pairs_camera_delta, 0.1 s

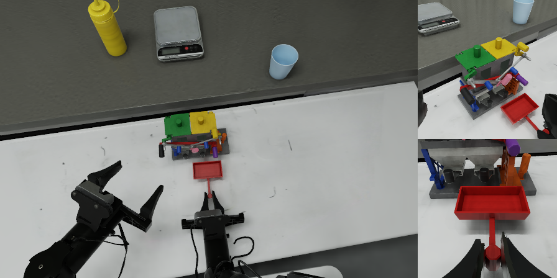R 3 161 749, -11 -71 70, 99 -9 6, 12. L -149 86 565, 46 -61 65, 87 46 -19, 98. Camera 794, 0 -38 -92

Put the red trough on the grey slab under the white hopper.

R: position x=-20 y=+1 z=+2 rotation rx=-0.3 ry=+0.2 rz=-1.2 grip=-12 | L: rotation rx=+0.1 ry=-0.1 rz=+0.1 grip=+1
